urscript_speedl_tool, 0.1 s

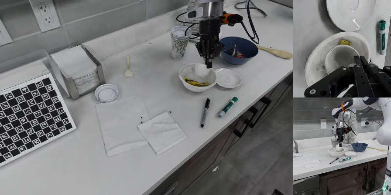R 246 485 621, 8 87 -48, 44 -46 -77, 6. Camera 579, 1 74 68, 100 -1 0

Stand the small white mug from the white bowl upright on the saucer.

speedl(in_tool([0.060, 0.079, -0.068, 0.66, 0.60, 0.75]), a=5)
rq_move(255)
